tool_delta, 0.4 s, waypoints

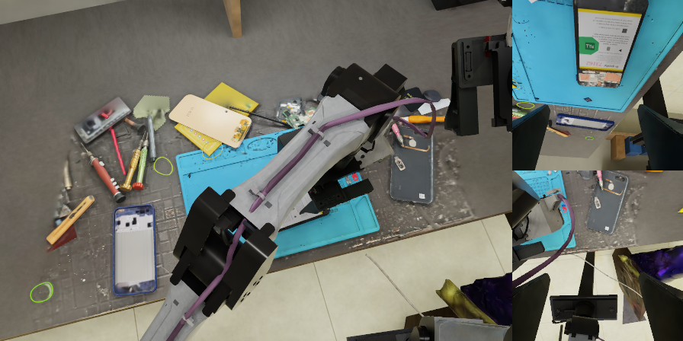R 279 488 262, -6 87 48, 99 0 12, 87. L 67 709 249, -14 99 -3, 41 3 -91, 87. Camera 809, 0 93 36, 100 0 0

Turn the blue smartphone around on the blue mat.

L540513546497499512500
